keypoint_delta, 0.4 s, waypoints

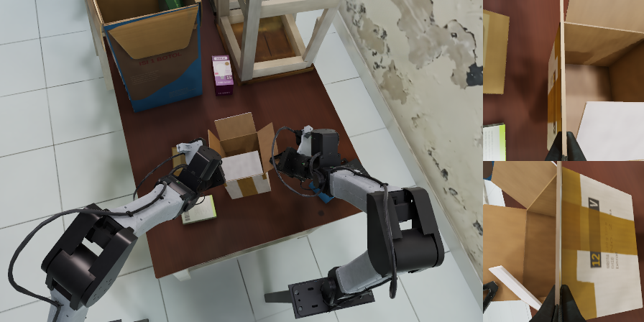R 176 873 372, -58 70 43, 75 66 -6, 2. L 8 897 345, 32 77 55, 85 -49 18, 2. Camera 1103, 9 92 39, 100 -9 0

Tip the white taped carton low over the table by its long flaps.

R498531512525493537522483543 L502515519497476528505474532
